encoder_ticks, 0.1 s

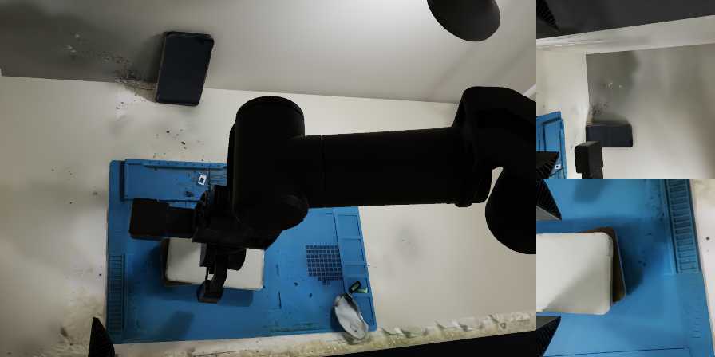R joints -85 -7 111 -86 -89 69 -7, 360 -6 30, -1 -5 -100, 98 -17 0, 92. L joints 71 9 6 -148 8 -3 -4, 272 224 238, 96 -14 -23, -14 -99 0, 108. Camera 160 199 846, 36 -35 -87, -13 -94 32
1086,1966,3312,1075,1038,2833,1971,92,2859,2151,2120,360,2138,2010,2002,108

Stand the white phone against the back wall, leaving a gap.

1088,1967,3313,1077,1038,2833,1971,92,2859,2151,2120,360,2138,2010,2002,108
